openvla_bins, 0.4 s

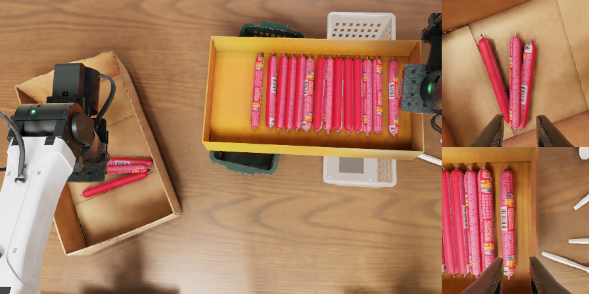R 316 -91 687, 10 -12 99, 99 7 -9, 20. L -230 20 768, -16 18 97, -2 -98 18, 25. Camera 875, -9 -21 -97

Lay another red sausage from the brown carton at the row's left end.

128 128 128 128 128 128 54 118 132 165 103 127 131 69
